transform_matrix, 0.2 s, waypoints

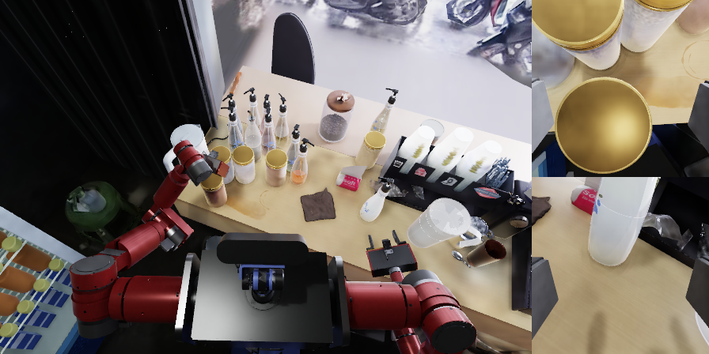R 291 -434 97, 93 1 -37, 13 -95 29, 78. L 498 200 227, 34 -17 -93, -41 -91 2, 78. Camera -128 -8 1232, 51 1 -86, 3 -100 0
right matrix: 0.345 0.129 0.930 0.291 0.318 -0.948 0.013 -0.434 0.883 0.291 -0.368 0.097; gripper: 0.078
left matrix: 0.848 -0.409 0.337 0.498 -0.371 -0.912 -0.173 0.200 0.378 0.022 -0.926 0.227; gripper: 0.078

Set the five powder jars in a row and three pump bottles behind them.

left matrix: 0.773 -0.525 0.356 0.511 -0.468 -0.851 -0.237 0.121 0.428 0.017 -0.904 0.230
